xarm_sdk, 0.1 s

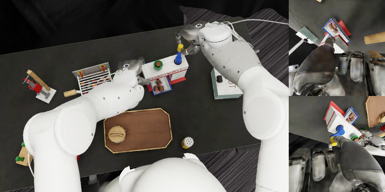R 643 -144 169, -2 17 -99, -99 -10 0, 14, tips -38 -91 196, -37 -114 199, -17 -80 100, 3 -81 94, 21 -87 83. L 570 9 111, 8 -33 -94, 97 23 0, 59, tips -42 70 201, -42 143 201, -12 80 100, 8 81 93, 26 87 83. Camera 179 44 1070, 30 -3 -95, -9 -100 0
right.set_servo_cartesian([642.8, -143.7, 169.0, 179.9, 9.7, -84.0])
right.set_gripper_position(129)
right.move_thumb(-38.0, -90.5, 195.8)
right.move_index(-37.2, -114.2, 198.6)
right.move_middle(-17.2, -80.0, 99.9)
right.move_ring(3.1, -81.2, 93.5)
right.move_little(21.4, -86.8, 82.9)
left.set_servo_cartesian([570.2, 9.0, 110.7, 179.9, 19.8, 103.5])
left.set_gripper_position(532)
left.move_thumb(-41.7, 69.7, 200.6)
left.move_index(-41.9, 142.7, 201.1)
left.move_middle(-12.4, 79.5, 100.3)
left.move_ring(7.5, 81.2, 93.4)
left.move_little(25.6, 87.0, 82.6)

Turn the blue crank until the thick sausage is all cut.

right.set_servo_cartesian([639.7, -126.9, 170.0, 180.3, 10.0, -83.9])
right.set_gripper_position(0)
right.move_thumb(-38.0, -90.3, 195.9)
right.move_index(-37.2, -114.1, 198.5)
right.move_ring(3.0, -81.3, 93.4)
left.set_servo_cartesian([569.4, 7.7, 110.8, 179.9, 19.8, 103.2])
left.set_gripper_position(140)
left.move_index(-41.8, 142.5, 201.1)
left.move_middle(-12.5, 79.6, 100.2)
left.move_little(25.5, 87.1, 82.5)
